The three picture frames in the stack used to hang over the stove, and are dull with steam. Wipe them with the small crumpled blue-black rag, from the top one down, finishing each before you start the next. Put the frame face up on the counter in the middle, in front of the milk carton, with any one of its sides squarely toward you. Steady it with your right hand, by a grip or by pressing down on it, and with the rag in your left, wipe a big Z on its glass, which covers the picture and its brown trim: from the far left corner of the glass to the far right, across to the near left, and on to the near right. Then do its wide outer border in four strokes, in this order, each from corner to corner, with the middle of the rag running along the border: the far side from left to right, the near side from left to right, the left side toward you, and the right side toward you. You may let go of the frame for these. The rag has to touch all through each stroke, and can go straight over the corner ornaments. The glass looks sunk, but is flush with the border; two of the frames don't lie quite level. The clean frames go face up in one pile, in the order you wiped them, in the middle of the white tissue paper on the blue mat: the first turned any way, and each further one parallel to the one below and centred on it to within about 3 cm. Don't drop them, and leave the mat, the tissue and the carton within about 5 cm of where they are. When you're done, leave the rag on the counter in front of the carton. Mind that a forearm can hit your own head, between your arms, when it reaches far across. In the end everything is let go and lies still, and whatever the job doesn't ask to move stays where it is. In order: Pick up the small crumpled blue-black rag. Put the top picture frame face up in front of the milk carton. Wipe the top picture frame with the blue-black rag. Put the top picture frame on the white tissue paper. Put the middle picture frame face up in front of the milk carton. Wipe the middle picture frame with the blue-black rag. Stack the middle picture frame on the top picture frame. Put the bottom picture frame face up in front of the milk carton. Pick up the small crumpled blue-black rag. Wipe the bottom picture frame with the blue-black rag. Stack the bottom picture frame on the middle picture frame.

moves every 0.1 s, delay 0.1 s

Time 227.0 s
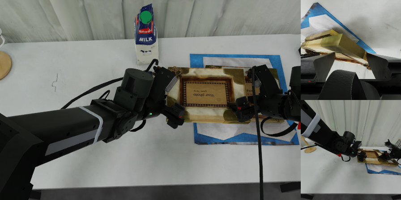C564 R560653324456577547412473461067 L517652322563566541430526567067

R499488505501488513500 L563482485501522488500
R499487505501489513500 L562482485501523488500
R499487505501490513500 L561483484501522488500
R498488506501490514500 L561482484501522488500
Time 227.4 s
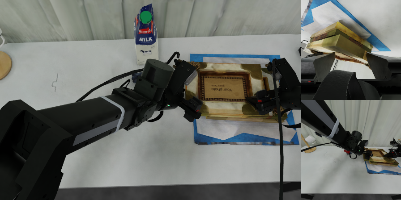C564 R574653328457579544412473462067 L529651326569564535437527573067

R497489507501490514500 L559483483501522489500
R496490507501491514500 L558484481501522489500
R491494505502491514500 L554490480500519490500
R487498505503491514500 L550494479500516491500
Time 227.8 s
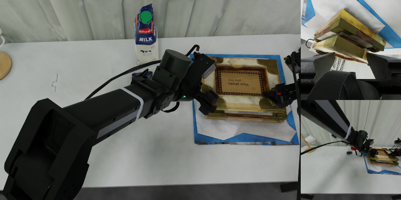C564 R587654332458580542411473463067 L542651331573561529446528579067

R477499503503491515500 L540495476499515491500
R469496501504491515500 L532493475500514491500
R465493501504492515500 L528491475500513491500
R464493501504492514500 L528491476500513491500
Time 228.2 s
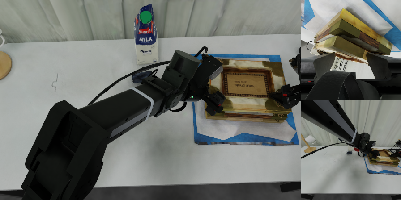C564 R590658332457581541411473462067 L545655331573562528446528580067

R465495500503492514500 L526495475499512492500
R465497498502492514500 L525498474498512492500
R465497498501493514500 L524499474497512493500
R466499496500493514500 L523501473497512494500
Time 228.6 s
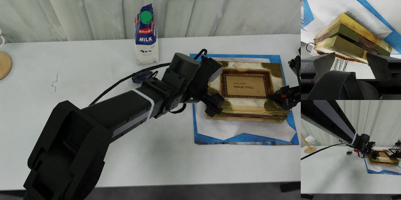C564 R590659332457581541412473462067 L545657330573563527446529579067

R475499498501495510500 L518499480498509495500
R485498500501496506500 L512498487499505497500
R497499501501498501500 L503501493499502499500
R509500501500500497500 L493505499499499502500
